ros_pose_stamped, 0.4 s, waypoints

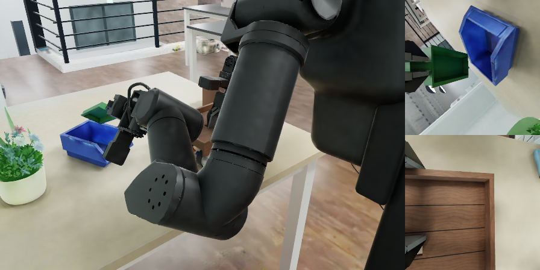R 345 33 80, -2 33 -94, 100 5 0, 84. L 478 303 189, 96 -7 -28, 23 77 59, 14. Camera -322 627 551, 69 -54 -47, -62 -79 0
right_pose: {position: {x: 0.3453, y: 0.0332, z: 0.0805}, orientation: {x: -0.680, y: -0.714, z: -0.113, w: 0.122}}
right_gripper: {position: 0.0842}
left_pose: {position: {x: 0.4778, y: 0.3035, z: 0.1887}, orientation: {x: 0.289, y: 0.747, z: 0.174, w: 0.573}}
left_gripper: {position: 0.0141}

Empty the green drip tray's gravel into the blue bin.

right_pose: {position: {x: 0.3451, y: 0.0335, z: 0.0805}, orientation: {x: -0.680, y: -0.714, z: -0.113, w: 0.122}}
right_gripper: {position: 0.0699}
left_pose: {position: {x: 0.4788, y: 0.3036, z: 0.1904}, orientation: {x: 0.416, y: 0.681, z: 0.273, w: 0.538}}
left_gripper: {position: 0.0000}
